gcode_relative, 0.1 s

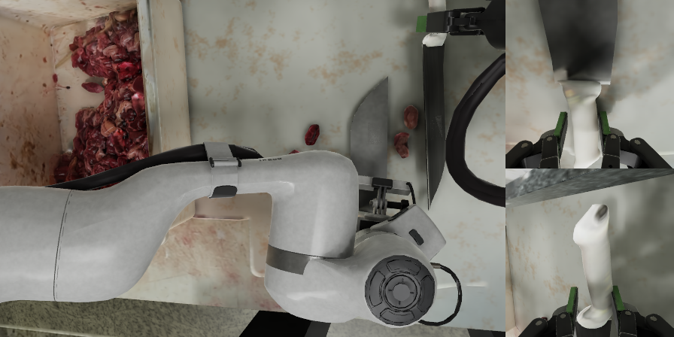R 616 -73 52, 17 65 -74, 8 -76 -65, 42. L 273 39 24, -9 17 -98, -11 -98 -16, 41. Camera 453 -14 841, -6 28 -96, -2 -96 -28

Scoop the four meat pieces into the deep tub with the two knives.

T1 G91 G1 X0.0 Y0.0 Z0.0 A0.0 B0.0 C0.0 S2.5
T2 G91 G1 X0.0 Y0.0 Z0.0 A0.0 B0.0 C0.0 S0.9
